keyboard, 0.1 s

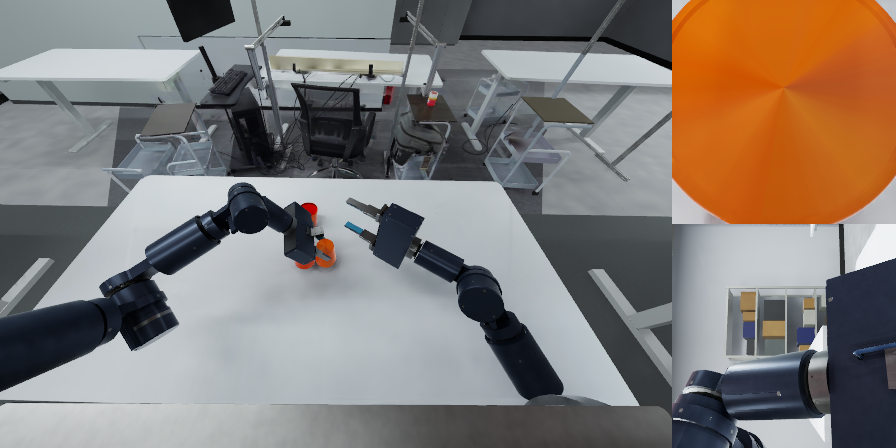R 40 433 371, -82 -1 58, 0 100 1, 83. L -30 608 380, 56 82 8, 14 0 -99, 57. Base. Head 0 52. Camera 675, 0 79 62, 100 -1 0

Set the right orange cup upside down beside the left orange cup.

R> x2 L> f1 s1 x40
